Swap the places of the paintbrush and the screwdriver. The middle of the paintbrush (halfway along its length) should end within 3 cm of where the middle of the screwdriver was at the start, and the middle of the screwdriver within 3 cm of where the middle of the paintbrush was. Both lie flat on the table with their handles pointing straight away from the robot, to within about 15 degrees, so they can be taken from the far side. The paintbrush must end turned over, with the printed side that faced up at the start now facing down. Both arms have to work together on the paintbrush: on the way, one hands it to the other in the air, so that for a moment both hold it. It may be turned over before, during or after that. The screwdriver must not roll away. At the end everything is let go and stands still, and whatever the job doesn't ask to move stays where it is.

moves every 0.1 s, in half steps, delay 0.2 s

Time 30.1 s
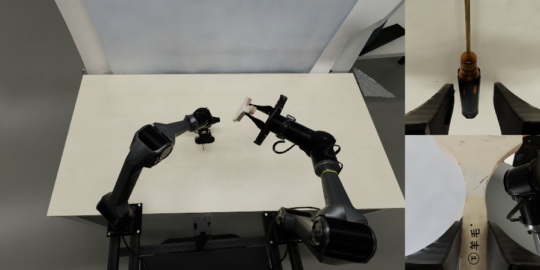C563 R541663353427524564453551427023 L503740384494592539401499486041

L510408487495482474500
L507408477494484472500
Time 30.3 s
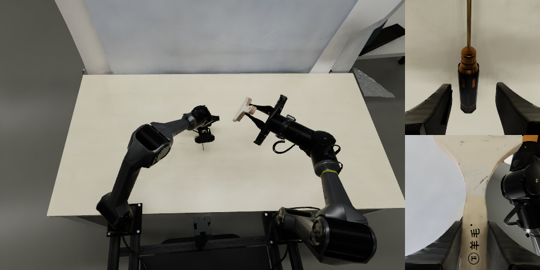C563 R541663353427524564453551427023 L503736383497593537402504482044

L504410465492484473500
L503406457491482471500
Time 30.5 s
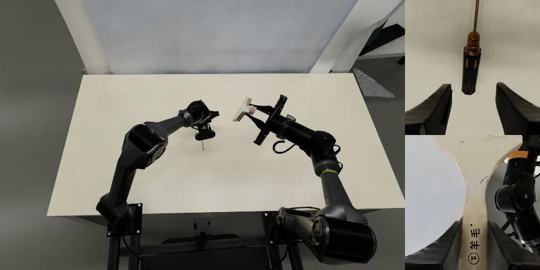C563 R541663353427524564453551427023 L503730382501594535403510477044

L505426467495486478500
L504432461494486476500
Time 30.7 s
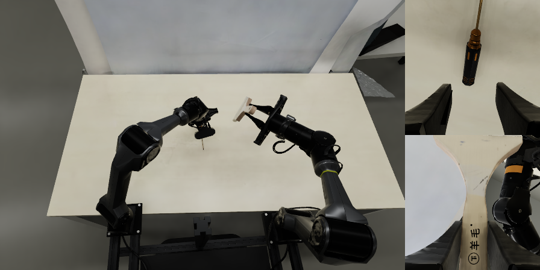C563 R541663353427524564453551427023 L502724380506594533405515473044

L499432450490484472500
L498432446490484472500
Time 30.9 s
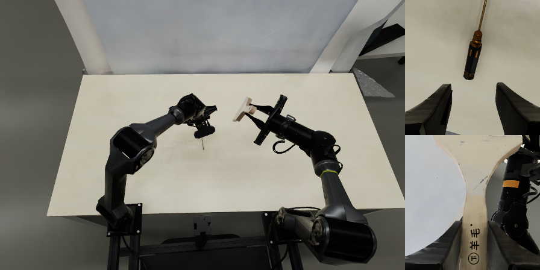C563 R541663353427524564453551427023 L502718377509594532407520469044

R494502496498498501490 L501428443490482467500
R487502495498496501490 L501426438487482466500
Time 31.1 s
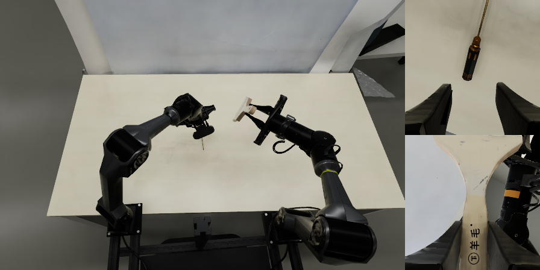C563 R541663353427524564453551427023 L501714373514595529410524464044

R483502492498494501490 L501434445489482470500
R467502484500488500490 L501432445488482468500
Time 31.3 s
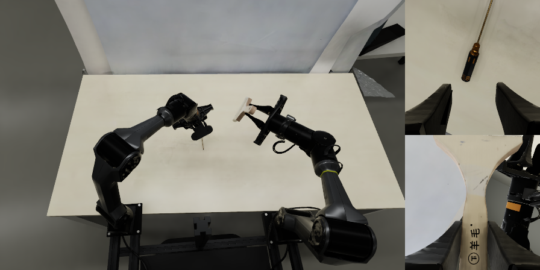C563 R541663353427524564453550427023 L500710368519594527413529459044

R452502476500482500490 L500430441489480466500
R454502475500482500490 L500436445490482467500
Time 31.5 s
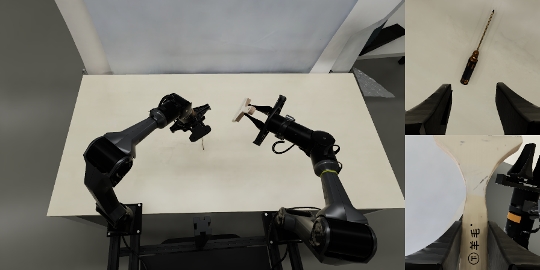C563 R540663353426524563454550427023 L499706363525594525418534454044

R450502472500480500490 L501432443487482466505
R443502466500478500490 L499428439486482464505
